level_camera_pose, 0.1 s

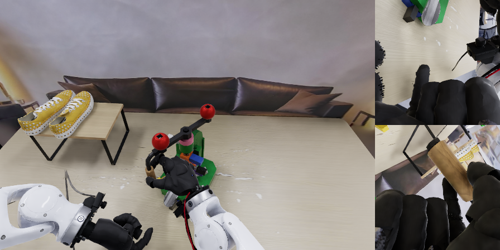R -111 493 322, -98 17 8, -8 0 -100, 21, tips -40 -132 195, -20 -155 193, -42 -128 96, -29 -131 86, -8 -124 83. L -137 580 221, 29 76 58, 89 0 -45, 52, tips -30 119 204, -19 179 192, -28 134 93, -16 135 89, 2 128 78. Camera 686, -1 69 73, 100 1 0
R472623331402517508492500400021t500500500i500500500m500500500r500500500l500500500 L466645305529576558589500455052t500500500i500500500m500500500r500500500l500500500

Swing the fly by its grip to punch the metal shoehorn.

R474623328402517506494500400000 L466645305529576558589500455055i500499500
